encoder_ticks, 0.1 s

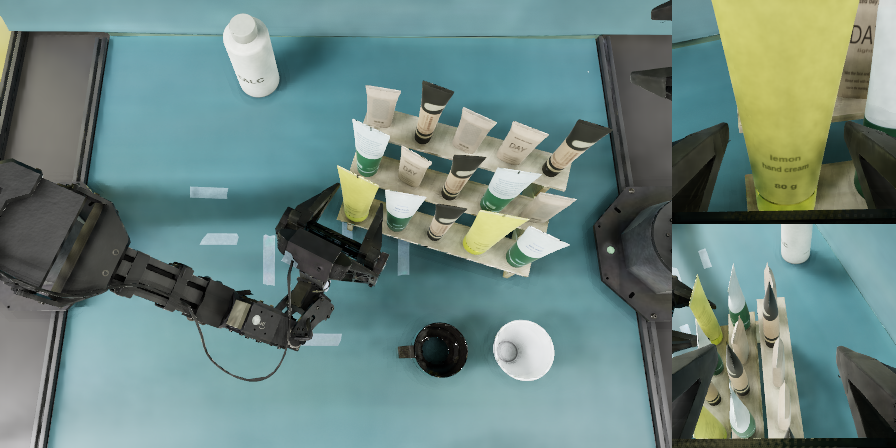R joints -24 -54 27 0 58 0, 90 -254 404, 33 80 -51, 92 -39 0, 62. L joints -21 35 16 90 79 -141, 52 -8 99, 89 -43 -13, -44 -90 1, 62. Camera -173 -2 778, 27 3 -96, 2 -100 -3
1776,1429,2354,2050,2707,2051,62,1815,2441,2231,3075,2951,447,62

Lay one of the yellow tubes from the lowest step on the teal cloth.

1776,1429,2354,2050,2707,2051,62,1815,2452,2229,3077,2948,447,62
